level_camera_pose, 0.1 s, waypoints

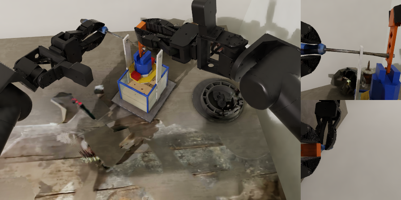R -20 453 479, -79 21 57, 58 0 81, 26. L -155 527 557, 56 18 81, -3 98 -20, 23. Camera 777, 0 86 50, 100 0 0
R495613370421521557558500581026 L461632389556518581497598480023

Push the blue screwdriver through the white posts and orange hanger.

R495613370421522558559499581000 L463632388556518581497598480000
